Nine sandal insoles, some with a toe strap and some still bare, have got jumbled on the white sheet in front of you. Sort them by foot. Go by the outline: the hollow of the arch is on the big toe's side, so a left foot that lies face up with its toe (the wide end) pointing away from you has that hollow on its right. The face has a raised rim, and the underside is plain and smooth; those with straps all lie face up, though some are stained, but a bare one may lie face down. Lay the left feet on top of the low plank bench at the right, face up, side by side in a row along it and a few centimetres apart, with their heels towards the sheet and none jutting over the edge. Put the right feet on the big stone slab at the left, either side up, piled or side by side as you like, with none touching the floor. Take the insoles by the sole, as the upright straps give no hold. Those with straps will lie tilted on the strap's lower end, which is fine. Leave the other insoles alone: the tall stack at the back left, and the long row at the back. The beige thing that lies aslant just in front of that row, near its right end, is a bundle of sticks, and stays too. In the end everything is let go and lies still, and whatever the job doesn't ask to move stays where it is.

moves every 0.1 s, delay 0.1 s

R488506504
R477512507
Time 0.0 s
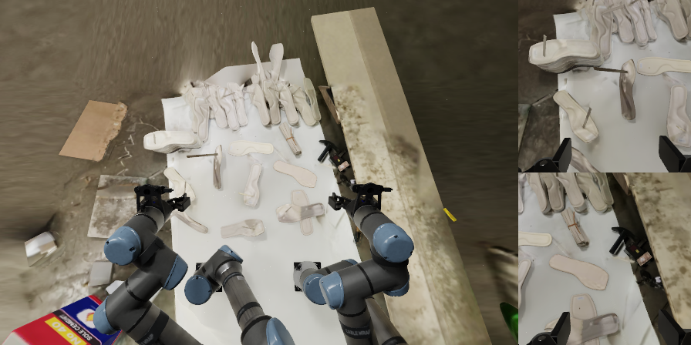C578 R579701270502589546600499498087 L424699270500588548600499501088

R454524514498499501500
R436534520497499503500
R420543525494498504500
R409549527492497506500
R403552528490496507500
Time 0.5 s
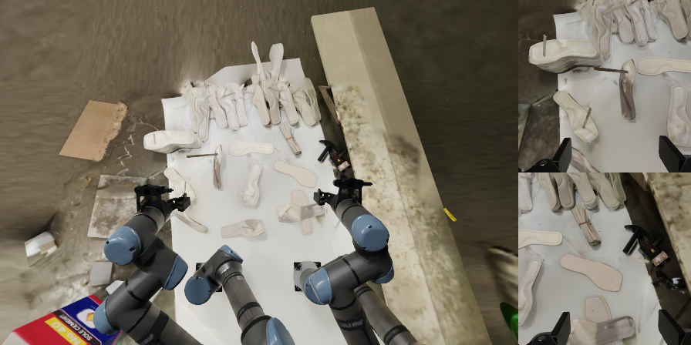C578 R563710276499590544600502499087 L424699270500588548600499501088

R400554529489496508500
R399554529488496508500
R398554529488496508500
R398554529488496508500
R398553529488495509500
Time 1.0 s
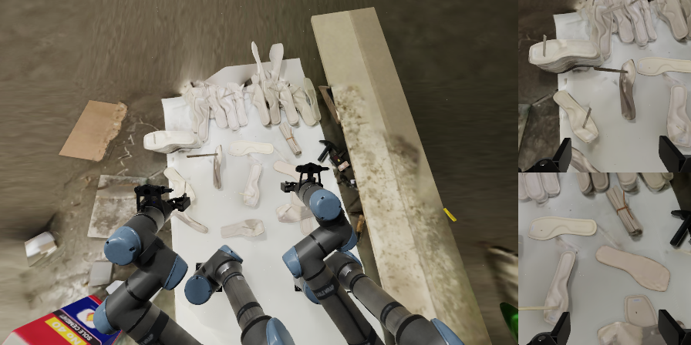C578 R530727287489594532599511503087 L424699270500588548600499501088

R398554529488495509500
R398554529488495509500
R398554530488495508500
R398554530488496508500
R398554530488496508500
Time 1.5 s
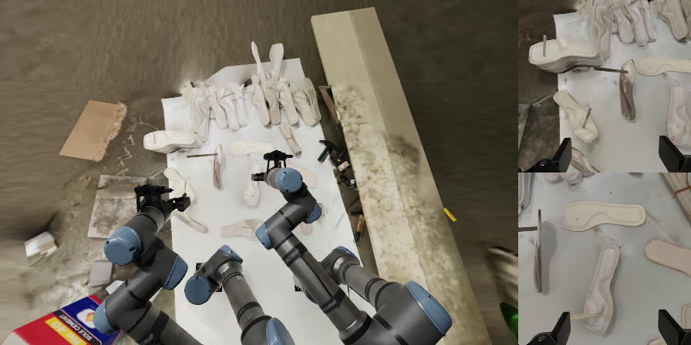C578 R501743297478596519598521506087 L424699270500588548600499501088

R398554530488496508500
R398554530487496508500
R398554530487495508500
R398554529488495508500
R399554529488496508500
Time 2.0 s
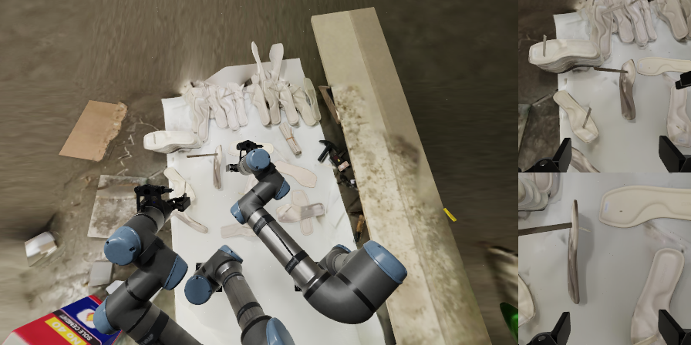C578 R474757306470595507595529507087 L424699270500588548600499501088

R408549527491497506500
R417544524493497505500
R433536519495498503500
R446529516497499502500
R459522512
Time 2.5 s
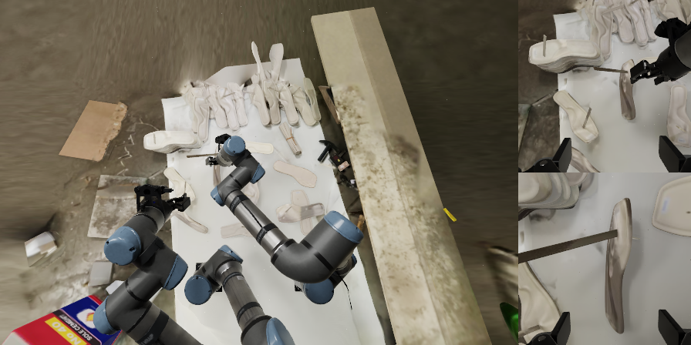C578 R448771315465594498593535507087 L424699270500588548600499501088

R469517509
R479511506
R487507503
R492504502
R496502501
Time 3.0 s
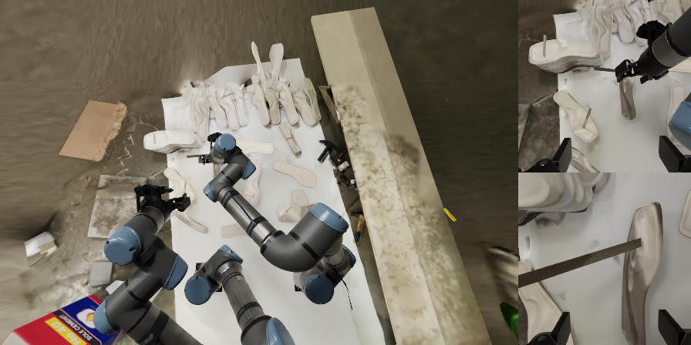C578 R442774317464593498593536507087 L424699270500588548600499501088

R497501500
R498501500
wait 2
R500512502
R502524503
R503537503
R504548503
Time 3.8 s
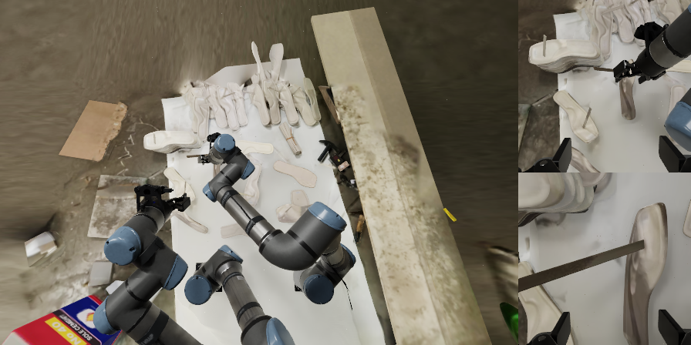C578 R441779318464593498593536507087 L424699270500588548600499501088

R504547502
R503544501
R502536501
R502529500
R502520500
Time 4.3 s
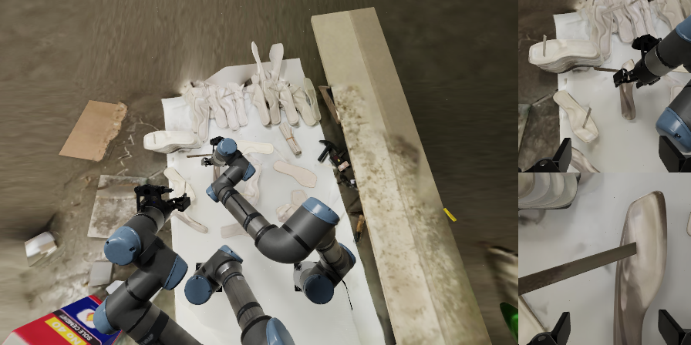C578 R442790318464593498593536507087 L424699270500588548600499501088

R502513500
R502507500
R502504500
R501502500
hold
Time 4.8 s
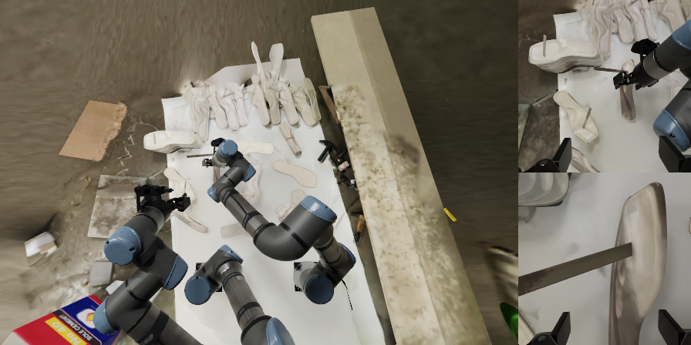C578 R442793318464593498593536507087 L424699270500588548600499501088

hold
hold
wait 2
R500499500500500500460
R500499500500500500460
R500499500500500500460
